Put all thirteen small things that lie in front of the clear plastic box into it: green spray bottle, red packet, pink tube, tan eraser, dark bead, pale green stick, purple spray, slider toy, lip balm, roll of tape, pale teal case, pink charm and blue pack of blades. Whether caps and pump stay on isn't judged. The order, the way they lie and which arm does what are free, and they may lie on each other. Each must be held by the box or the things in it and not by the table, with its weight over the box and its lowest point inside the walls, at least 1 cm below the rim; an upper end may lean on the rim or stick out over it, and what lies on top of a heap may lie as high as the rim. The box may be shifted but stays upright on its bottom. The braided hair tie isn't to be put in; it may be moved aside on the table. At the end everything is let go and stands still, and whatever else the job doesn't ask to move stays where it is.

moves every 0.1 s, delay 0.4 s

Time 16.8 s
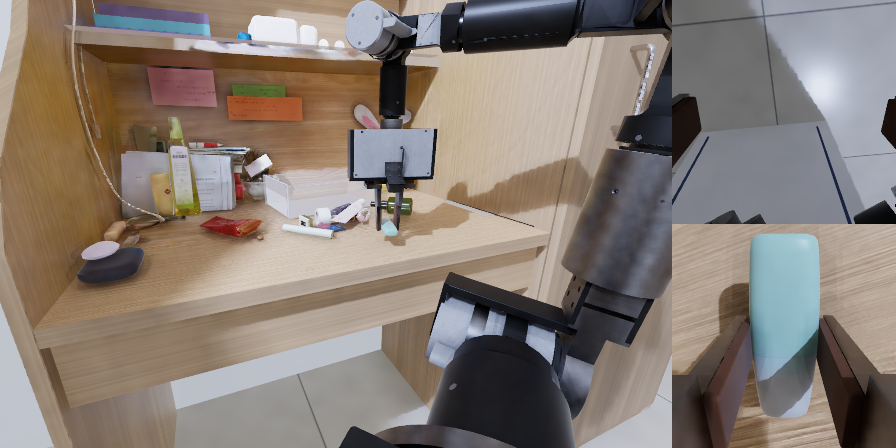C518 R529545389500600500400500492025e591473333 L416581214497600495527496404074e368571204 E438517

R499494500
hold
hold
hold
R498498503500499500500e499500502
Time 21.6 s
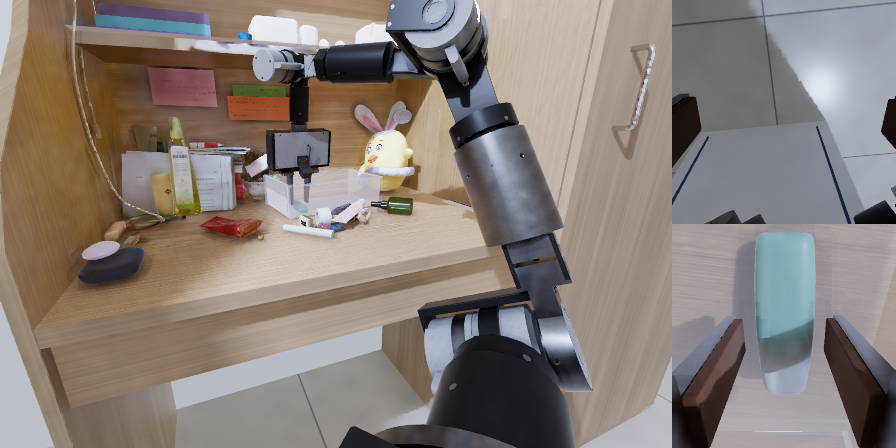C518 R483547446494599514412501452036e549477377 L416581214497600495527496404074e368571204 E438517

hold
R500495500500499500500
R500489500500498499500
R500487500500495499504
R499487500501493499500
R499487500501492499505
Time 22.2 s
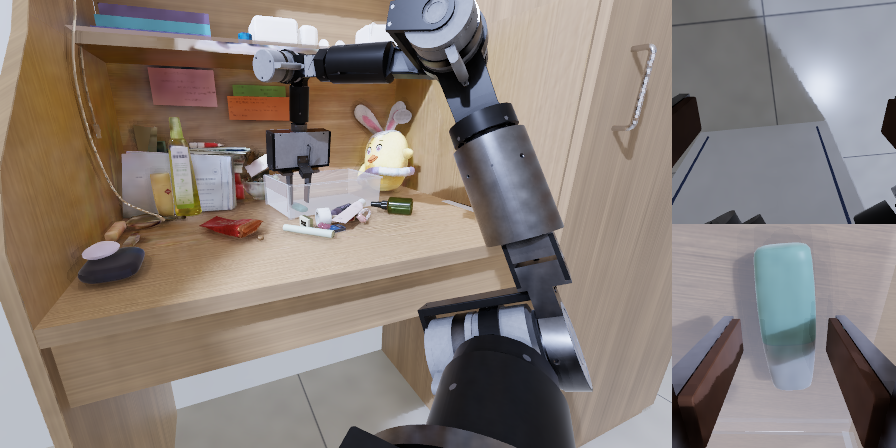C518 R484547446494599514412502452035e549477378 L416581214497600495527496404074e368571204 E438517

R499488500500492499500
R500488500500493499505
R500488500501492499500
R499487500501492499505
R499487500500492499500
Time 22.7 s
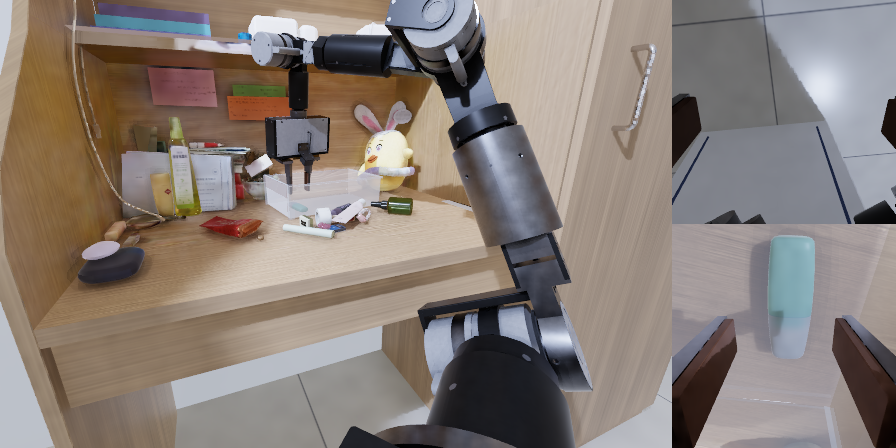C518 R484539446494599514419504441041e548477378 L416581214497600495527496404074e368571204 E438517

R499488500500492499505
R500488500501493499500
R500487500501492499505
R499487500500492499500
R499494500500496500500
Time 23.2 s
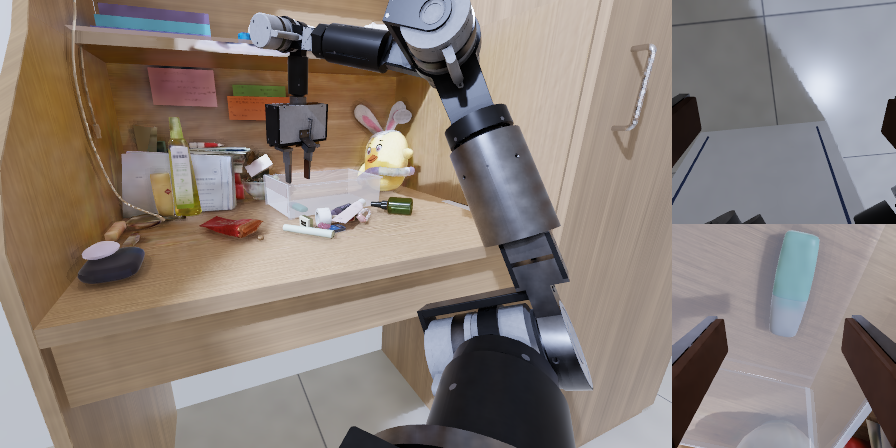C518 R484532446494599514429506429051e547478379 L416581214497600495527496404074e368571204 E438517

hold
hold
hold
hold
R504499500500499499500e501499499
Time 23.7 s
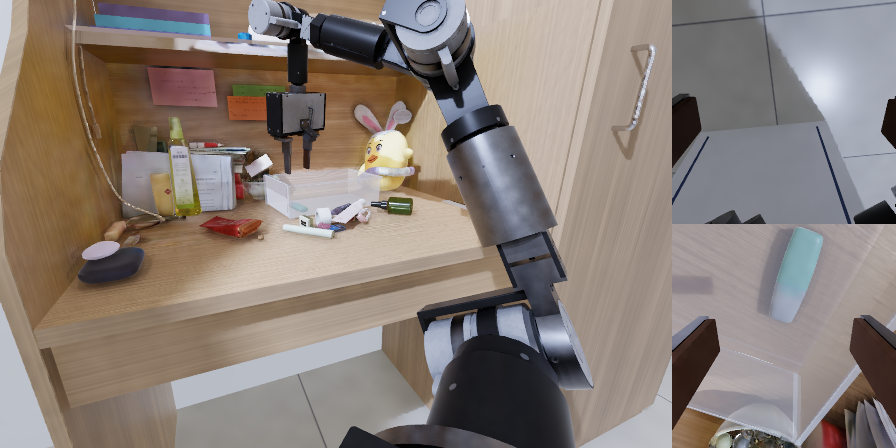C518 R483528446494599514437507423055e546478379 L416581214497600495527496404074e368571204 E438517

R517499501500496498500e507496495
R533499501500493496500e516492490
R548499500499492494500e523491486
R558499499498491495500e528490483
R565500496497490496500e532489479
R569502493496490496500e533491478
R568504490495491498500e532493479
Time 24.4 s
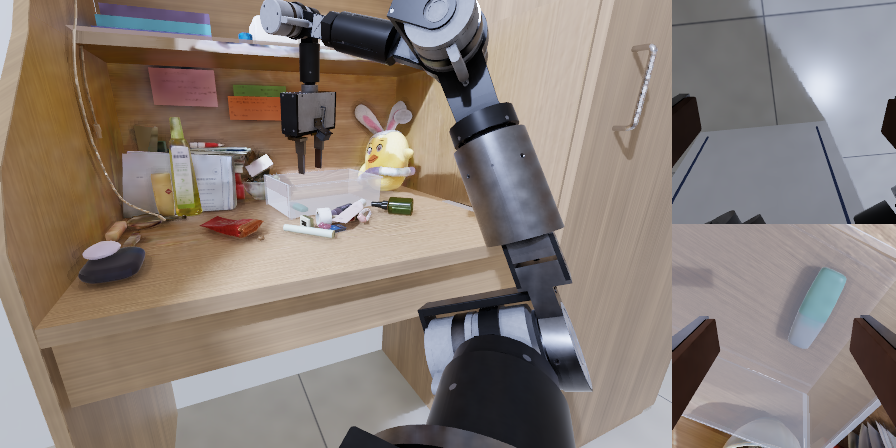C518 R497528446499599513445510417055e552476375 L416581214497600495527496404074e368571204 E438517

R562506488494492500500e529494480
R553506488495494501500e525496483
R539505489496496502500e519498486
R522503493498497501500e511499492
R508501498e504500497
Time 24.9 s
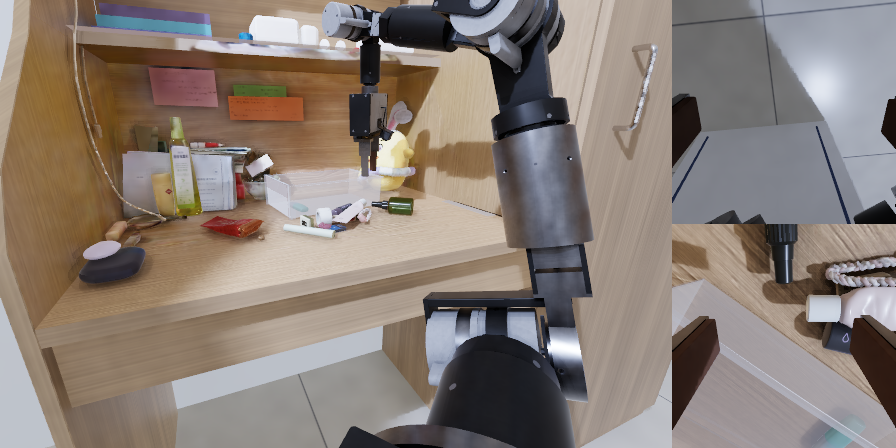C518 R533530441502600504463504407055e567472365 L416581214497600495527496404074e368571204 E438517

hold
hold
hold
hold
R500506500
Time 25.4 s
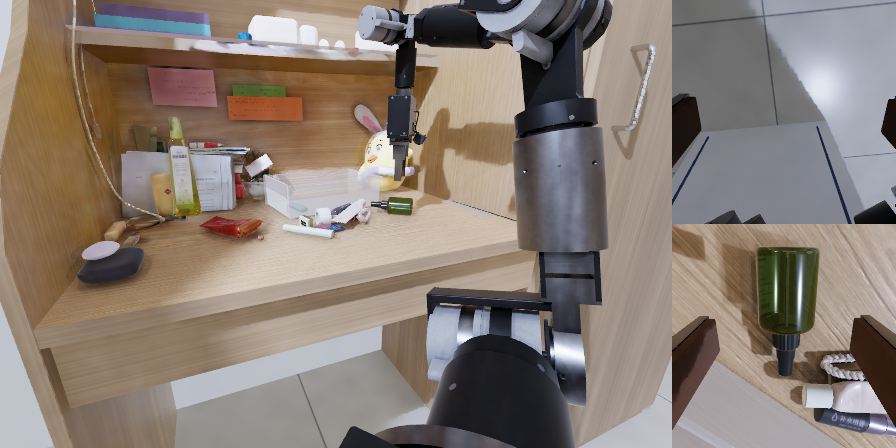C518 R544531437500600500467500405055e574471360 L416581214497600495527496404074e368571204 E438517

R500511500
R501512499499501500500
R501513499
R500513499
R500513499500501500500
R501513500
R501513500
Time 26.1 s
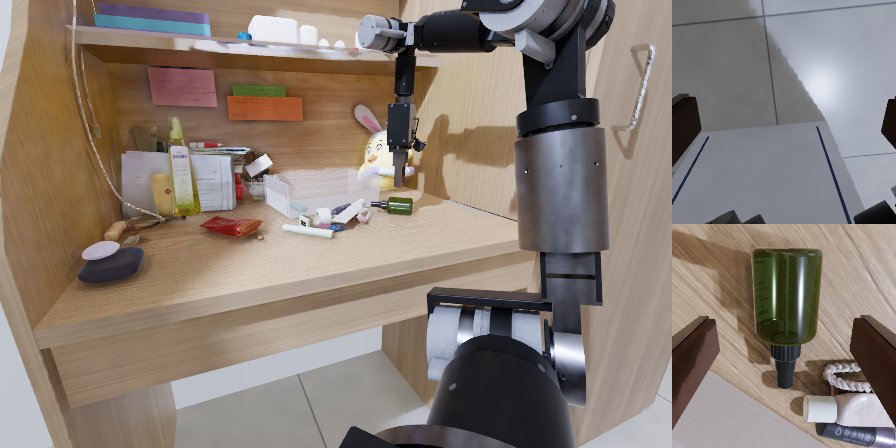C518 R544536437500600500467500406055e575471359 L416581214497600495527496404074e368571204 E438517

R500513499
R500513499
R501513500
R501513500
R500511500
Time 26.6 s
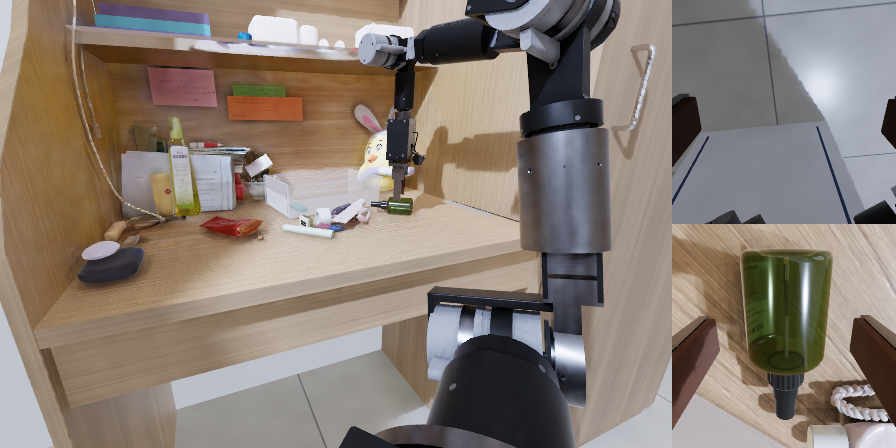C518 R544544437500600500466500406055e576471359 L416581214497600495527496404074e368571204 E438517

R500508500
R500506500
R500504500
R500502499500501500494
R500500500500501500494
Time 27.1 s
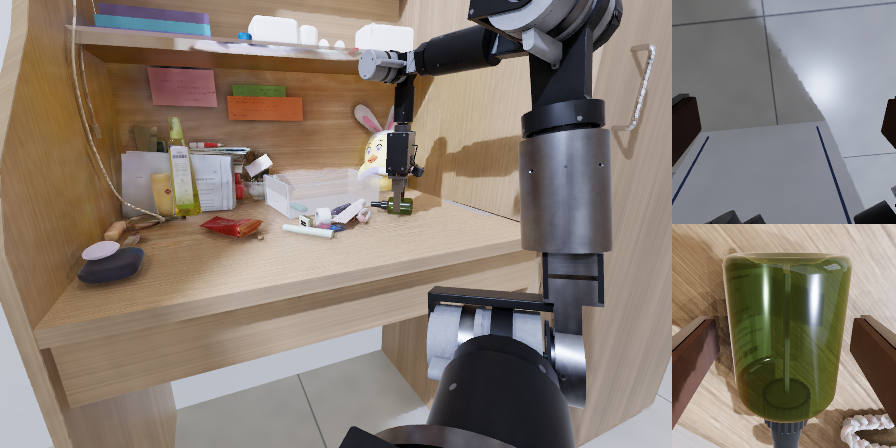C518 R544550437500600500466500406055e576471359 L416581214497600495527496404074e368571204 E438517

R500500500500500500488
R500500500500500500488
R500500500500500500488
R500500500500500500490
R500500500500500500492
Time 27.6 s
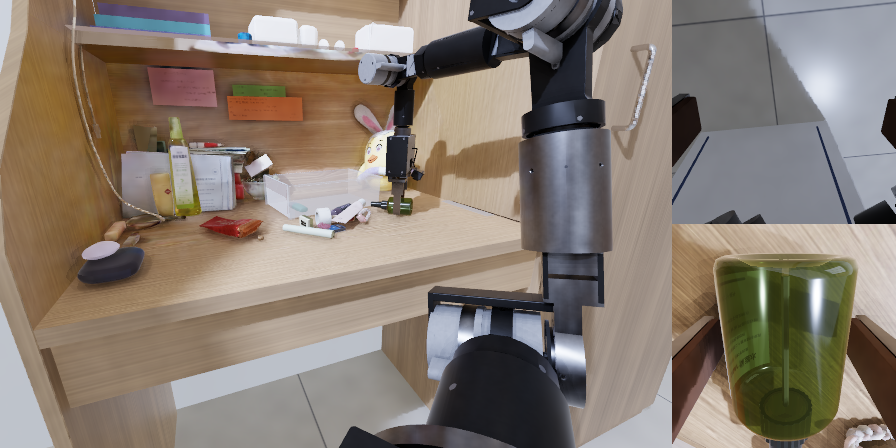C518 R544551437500600500466500406045e577471359 L416581214497600495527496404074e368571204 E438517

R500500500500500500494
R500500500500500500494
R500494500500500500504
R500488500
R500487500
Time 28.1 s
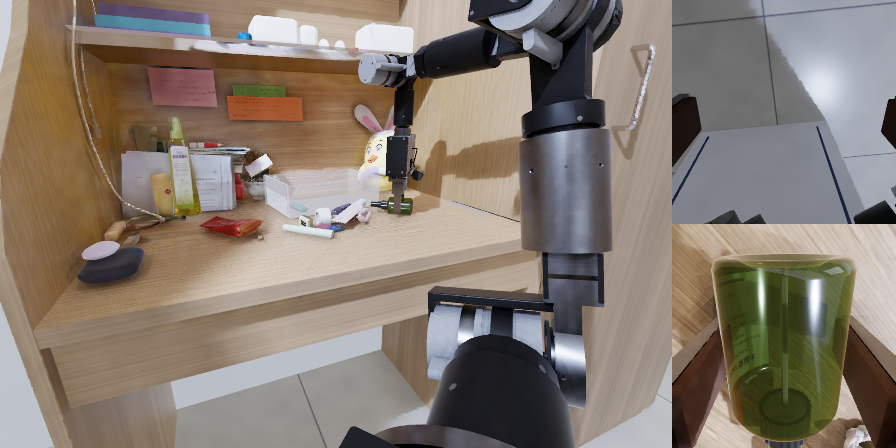C518 R544551437500600500466500406041e576471359 L416581214497600495527496404074e368571204 E438517

R500487500
R499487501
R499487501
R500487500
R500487500
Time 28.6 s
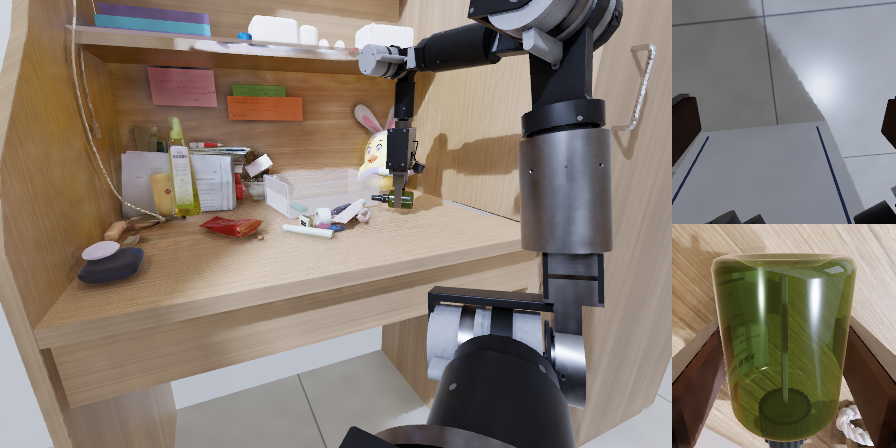C518 R544545437500600500466500406041e576471359 L416581214497600495527496404074e368571204 E438517

R500487501500507500500
R500487501500515500500
R500487500501516500500
R500487500501515500500
R500487500500516500500
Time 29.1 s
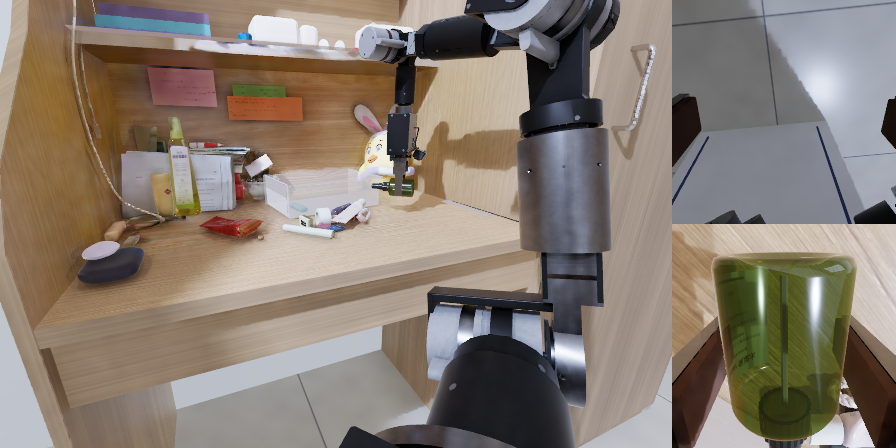C518 R544538437500600499461499408041e574471359 L416581214497600495527496404074e368571204 E438517

R500487500500516500500
R500487501500516500500
R500487501500516500500
R500492500500508500500
R500498500
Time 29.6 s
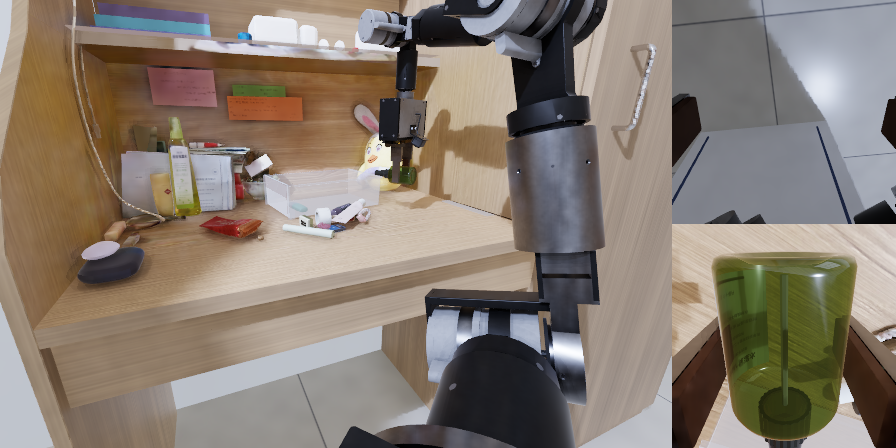C518 R544531437500600500434500425041e569470357 L416581214497600495527496404074e368571204 E438517

hold
hold
R496500504501501500500e498500502
R488500513503505500500e497502509
R477500524505509501500e496504516
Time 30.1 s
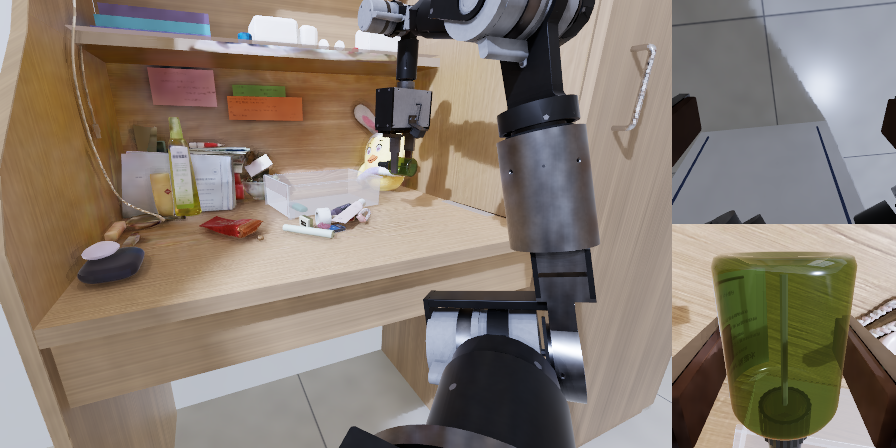C518 R544527437500600500425500434041e566469359 L416581214497600495527496404074e368571204 E438517

R469499531507511502500e494506522
R464498533507513504500e494507524
R462498533507514506500e493508524
R466498529506513506500e494508522
R473498522504510505500e496507517
R484499513503506504500e497504510
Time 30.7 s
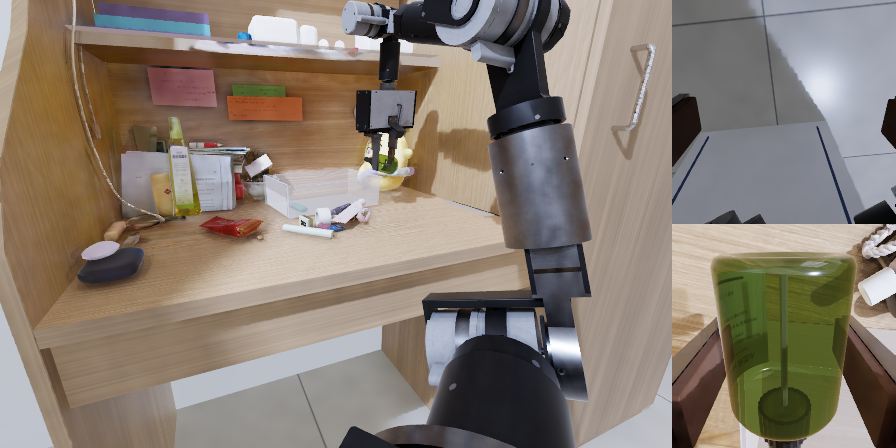C518 R531526451497599511414503450041e564472366 L416581214497600495527496404074e368571204 E438517

R494500504e500501503
hold
hold
hold
hold
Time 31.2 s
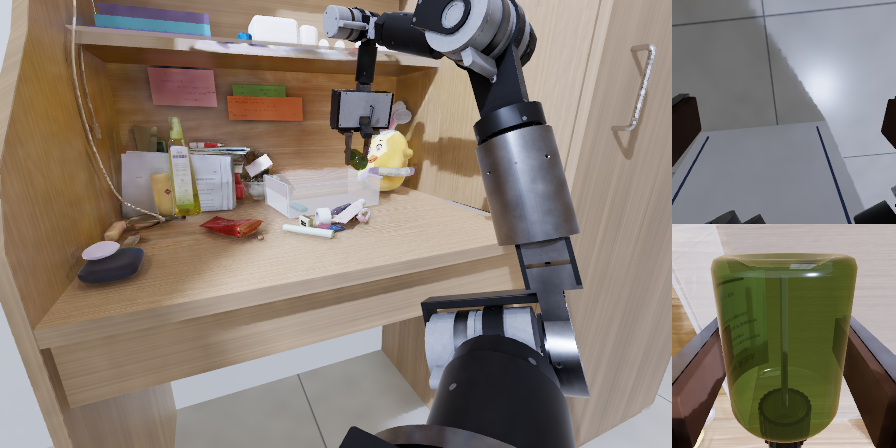C518 R520526461492598520407500464041e562474374 L416581214497600495527496404074e368571204 E438517

R500506500
R500511500
R501513500
R501513500
R501513500
R500513500
R500513500
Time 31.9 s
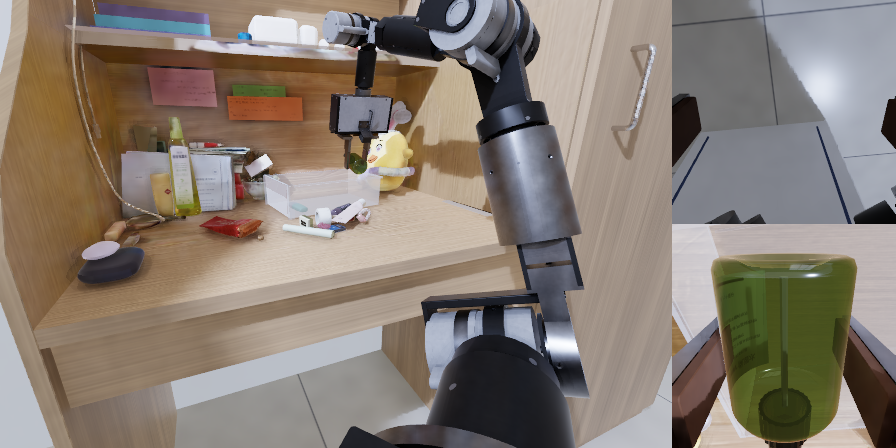C518 R519530461492598520407500464041e563474373 L416581214497600495527496404074e368571204 E438517

R501513500
R501513499
R500513499
R500513500
R500513500
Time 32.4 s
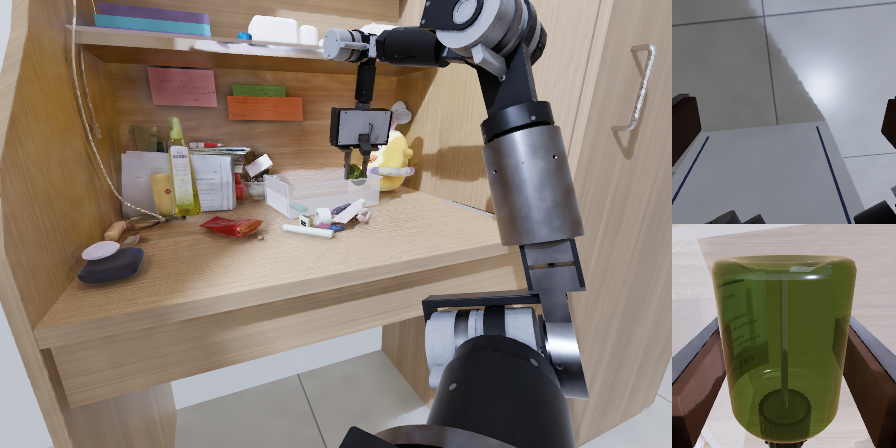C518 R519537461492598520407500464041e565474373 L416581214497600495527496404074e368571204 E438517

R501513500
R501513500
R500510500
R500507500
R500504500499500500514
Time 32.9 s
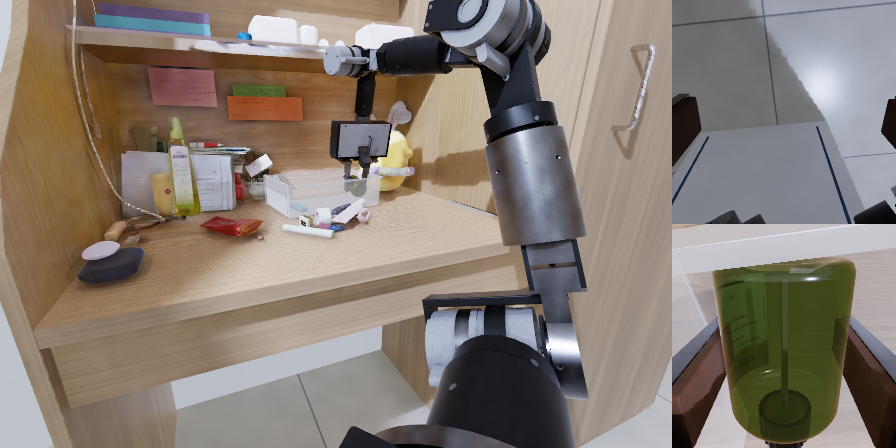C518 R519544461492598520407500464041e566474373 L416581214497600495527496404074e368571204 E438517

R501501500499500500509
hold
hold
hold
hold
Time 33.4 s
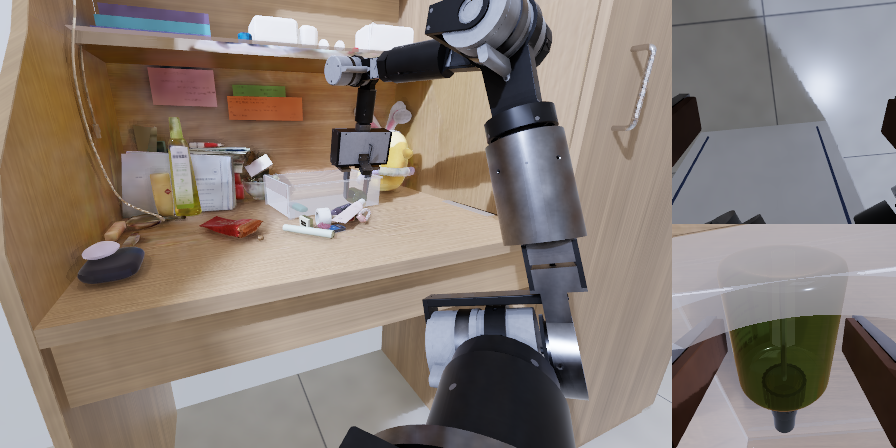C518 R520547461492598519407499464052e566474373 L416581214497600495527496404074e368571204 E438517

hold
R500495500
R499489500
R499487500
R500488500
R500488500501501500500
R499488500500502500500
R499487500499505501500
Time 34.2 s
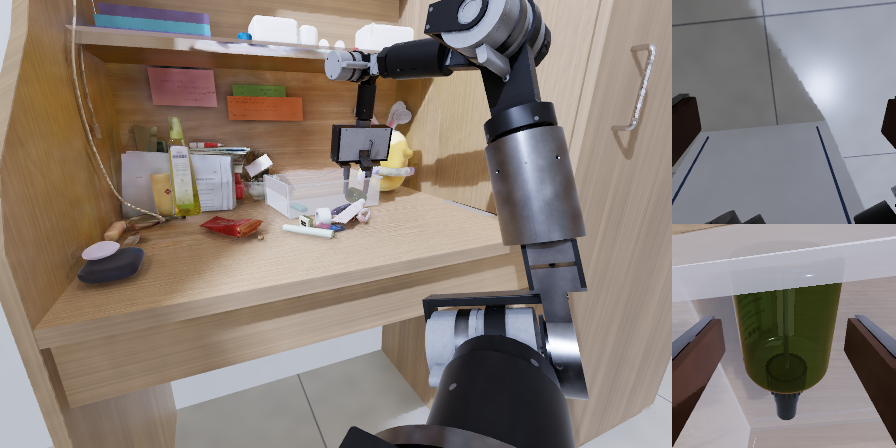C518 R520544461492598519407499464051e566474373 L416581214497600495527496404074e368571204 E438517

R500488500500509502500
R500488500500510502495
R500487500499509502495
R500488501499509502500
R500488501499509501500
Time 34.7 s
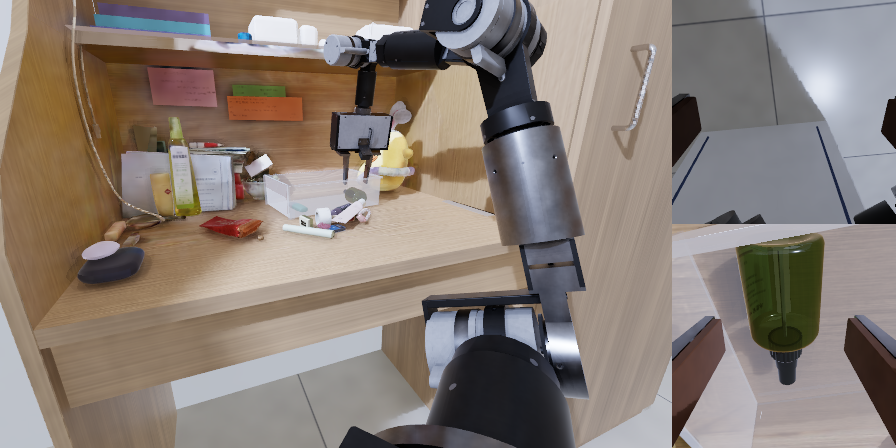C518 R520537461492598519404498472051e564474373 L416581214497600495527496404074e368571204 E438517

R500488500499509501500
R499488500500510502500
R499487500500510502494
R500487500499509502494
R500494501500505501500
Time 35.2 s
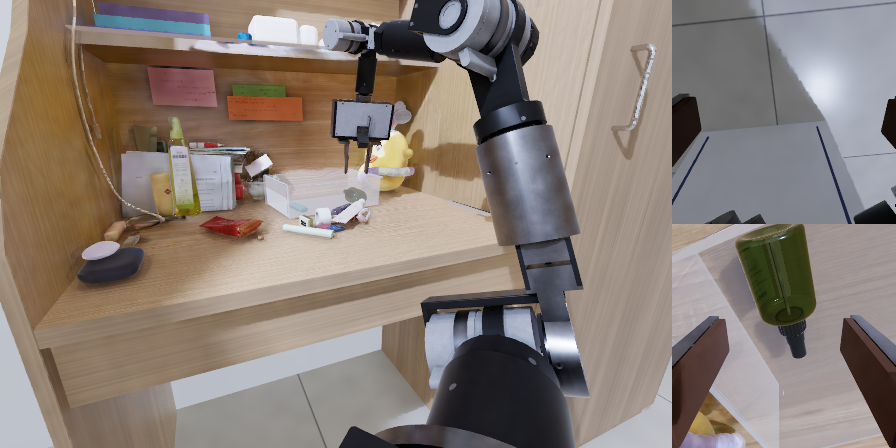C518 R520530461492598519401494490047e561474372 L416581214497600495527496404074e368571204 E438517

hold
hold
hold
hold
R498501495499501500500e501500499
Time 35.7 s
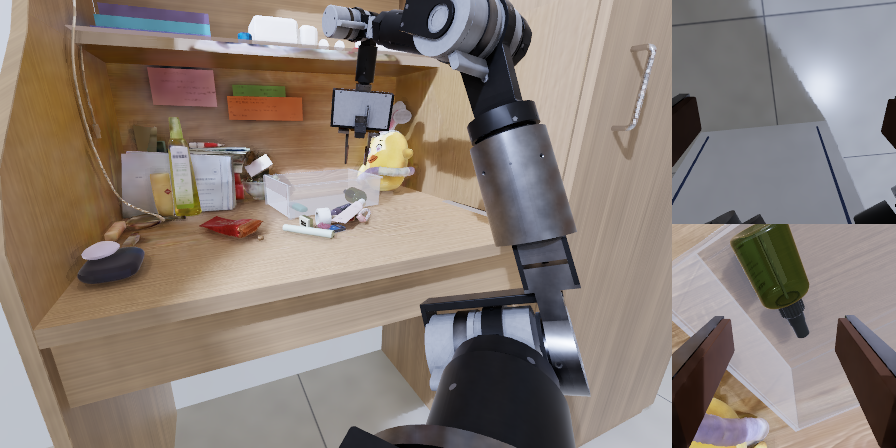C518 R520526461492598519400492502043e559474372 L416581214497600495527496404074e368571204 E438517

R494504482496504501500e504498495
R490507466493508502500e509496489
R488509453492510501500e513495484
R488510445492511499500e515495481
R491509442492512498500e515495480
R495508443493512497500e515496480
R498507450495510496500e514497482
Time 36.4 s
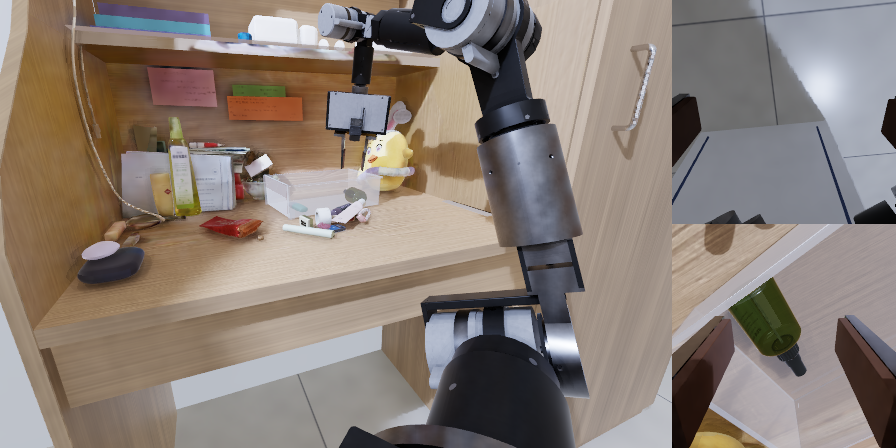C518 R515529447492599511402491515043e562472368 L416581214497600495527496404074e368571204 E438517

R500505462497507497500e511498485
R501503477499504498500e507499491
R500501492e502500497
hold
hold
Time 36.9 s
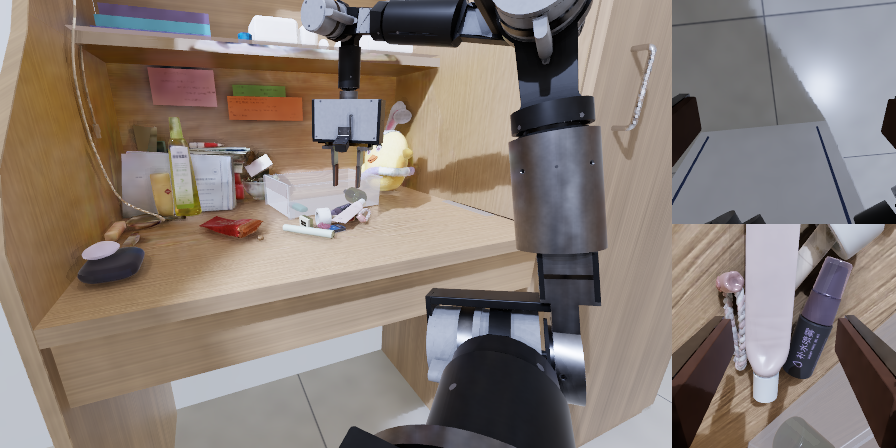C518 R512533419499600500407499536043e569470359 L416581214497600495527496404074e368571204 E438517

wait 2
R500506500500501500500
R500512499
R500513499500502500500
R500513499
R500513499500502500500
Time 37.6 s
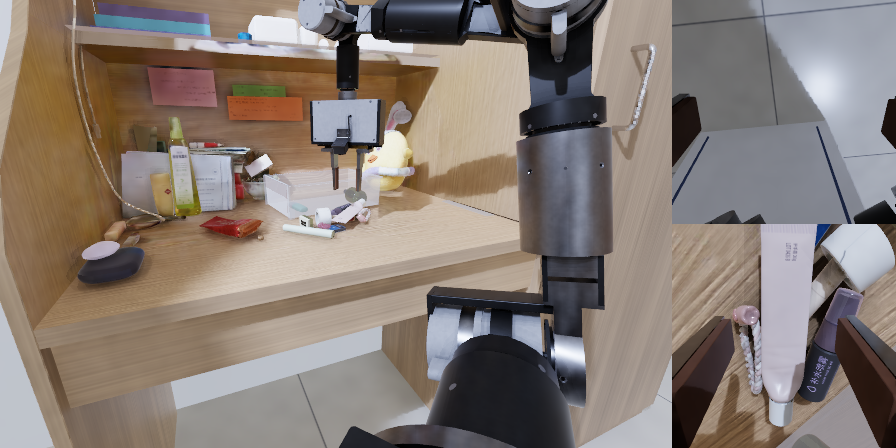C518 R507535416500600500407500537043e565471355 L411582213497600495527496404074e363571203 E438517

R501513499500503500500
R501513499
R500513500
R500510500
R501508500
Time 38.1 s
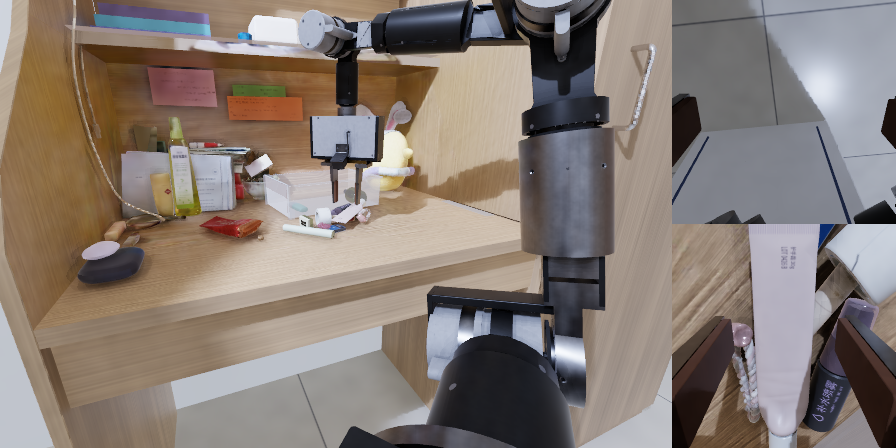C518 R507543416500600500409500541043e566471355 L411582213497600495527496404074e363571203 E438517

R501506500
R500503500
R500503500
R500503500
R500501500500500500494
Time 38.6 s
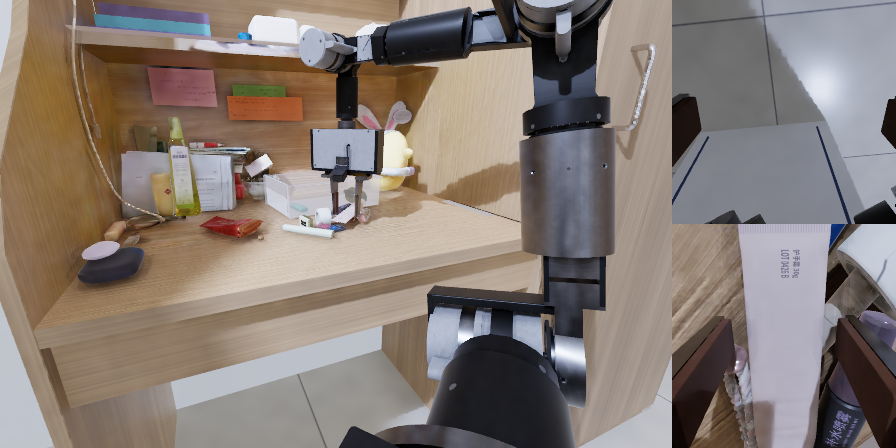C518 R507548415500600500409500541043e566471355 L411582213497600495527496404074e363571203 E438517

R500500500500500500494
R500500500500500500488
R500500500500500500488
R500500500500500500489
R500500500500500500494
